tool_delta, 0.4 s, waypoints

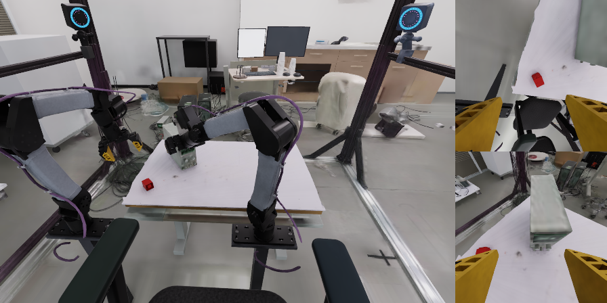R -188 441 741, -45 58 68, 83 -2 56, 93. L -407 457 692, 22 97 5, 90 -22 37, 93. Camera 612, 0 54 84, 100 0 0

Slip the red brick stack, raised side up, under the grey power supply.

R539534518503491499501 L476518553509481479500
